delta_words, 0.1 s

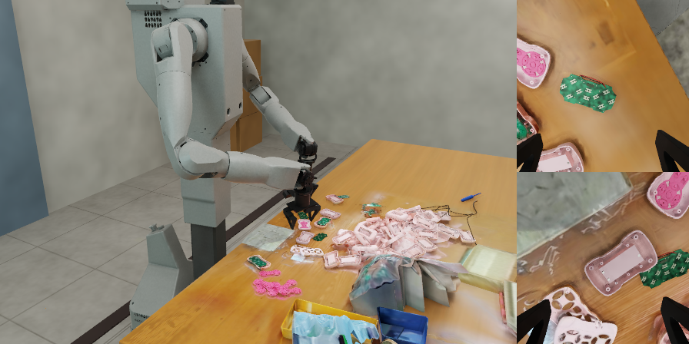R 168 794 1600, 2 98 18, 86 -10 50, 89. L 197 791 1875, -9 99 -13, -45 7 89, 89. Base. Camera 885, 0 34 94, 100 0 0

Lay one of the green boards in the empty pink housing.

R right 24 down 14 away 14 tipnear 5 ccw 10 L right 1 down 13 near 4 tipaway 4 cw 8 tipright 4 close 1 B500500500
